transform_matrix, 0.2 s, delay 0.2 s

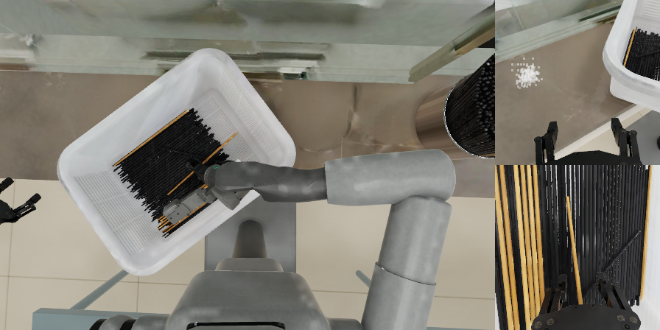R 304 150 57, 13 48 -87, 69 59 43, 40. L 252 543 167, 71 -39 -59, -46 -89 4, 72. Camera 295 -6 837, 3 2 -100, 1 -100 -2
right matrix: -0.716 0.686 0.129 0.304 0.649 0.587 0.484 0.150 0.256 0.430 -0.866 0.057; gripper: 0.040
left matrix: 0.537 -0.458 0.709 0.252 -0.240 -0.888 -0.392 0.543 0.809 0.040 -0.587 0.167; gripper: 0.072

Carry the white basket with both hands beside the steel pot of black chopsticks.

right matrix: -0.682 0.718 0.141 0.309 0.673 0.540 0.506 0.154 0.287 0.440 -0.851 0.065
